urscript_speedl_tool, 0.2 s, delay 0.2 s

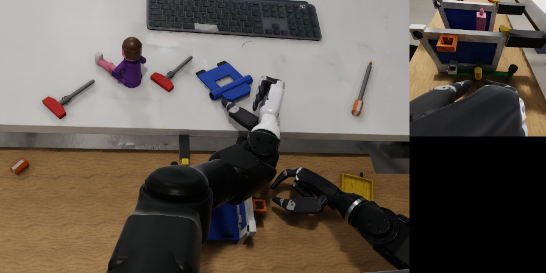R 252 776 427, -87 50 -1, -5 -6 100, 18, tips -22 94 166, -23 135 174, -27 102 120, -46 104 116, -64 103 111. L 180 690 608, -53 35 77, 83 0 57, 83, tips -7 70 167, -8 165 175, 7 99 121, 26 105 118, 44 109 116. Camera 713, 12 81 58, 99 -14 0

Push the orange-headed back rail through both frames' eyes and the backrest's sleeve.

speedl(in_tool([0.000, 0.000, 0.000, 0.00, 0.00, 0.00]), a=5) # right
rq_move(192) # right
set_thumb([0.000, 0.000, 0.000]) # right
set_index([0.000, 0.000, 0.000]) # right
set_middle([0.000, 0.000, 0.000]) # right
set_ring([0.000, 0.000, 0.000]) # right
set_little([0.000, 0.000, 0.000]) # right
speedl(in_tool([-0.002, -0.002, 0.030, 0.00, 0.00, 0.00]), a=5) # left
rq_move(15) # left
set_thumb([0.000, 0.000, 0.000]) # left
set_index([0.000, 0.000, 0.000]) # left
set_middle([0.000, 0.000, 0.000]) # left
set_ring([0.000, 0.000, 0.000]) # left
set_little([0.000, 0.000, 0.000]) # left
